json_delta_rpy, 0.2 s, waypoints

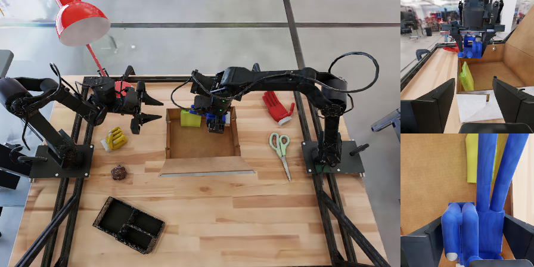R 140 -57 86, 7 16 -99, 99 -10 5, 60. L 157 138 118, -5 -99 -16, -100 6 -6, 45. Camera -253 8 834, 40 -2 -92, -2 -100 1

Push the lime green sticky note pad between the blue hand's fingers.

{"right": {"position": {"x": 2.0, "y": 2.0, "z": -11.2}, "rotation": {"roll": 4.8, "pitch": -3.0, "yaw": -0.5}, "grip": 0.25}, "left": {"position": {"x": 0.0, "y": 0.0, "z": 0.1}, "rotation": {"roll": -0.1, "pitch": -0.1, "yaw": 0.1}, "grip": 0.55}}
